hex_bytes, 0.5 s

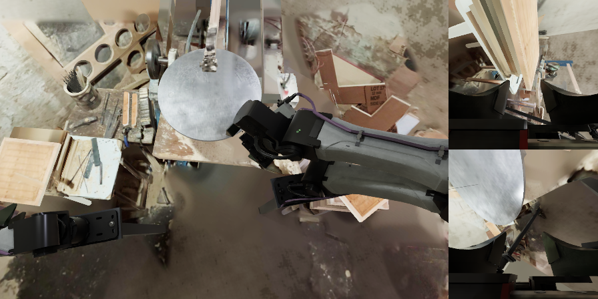R 47 651 220, -25 88 41, 69 46 -56, 85. L -720 912 56, -6 32 95, 23 -92 32, 72. Camera 702, 0 96 29, 100 0 0

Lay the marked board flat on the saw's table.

5BD66F80F93278783905C7957397EF7268E368A2F3
